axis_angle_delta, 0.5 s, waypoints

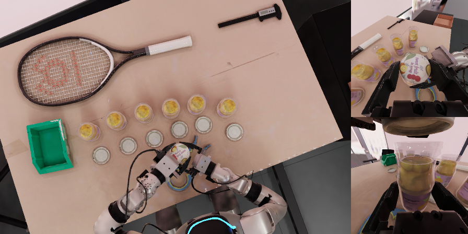R 262 6 94, 71 70 -9, 70 -72 -1, 61. L 259 -3 181, 42 -80 -42, -88 -47 1, 59. Camera 250 20 1392, 10 -3 -99, -32 -95 0

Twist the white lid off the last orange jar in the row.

right position: 0.3 -8.5 0.0; rotation: -0.01 -0.03 -1.00 15.4; gripper: 4.4
left position: 1.6 -1.6 6.0; rotation: -0.71 0.65 -0.29 27.1; gripper: 4.4
